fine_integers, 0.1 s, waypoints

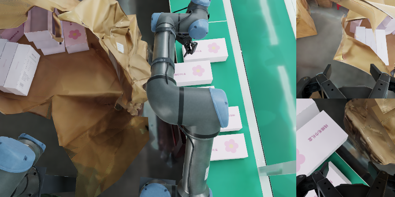R 690 -350 85, -26 25 -93, 57 82 6, 88. L 372 540 426, 48 3 -87, 3 -100 -2, 87. Camera 55 -333 1228, 31 9 -95, 10 -99 -6
69036,-35030,8549,-8144,-26788,-2405,8760,37180,54003,42637,-30143,-296,-7795,8719

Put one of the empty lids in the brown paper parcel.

67338,-34081,7754,-10894,-23859,-634,8760,37180,54001,42645,-30141,-296,-7796,8723
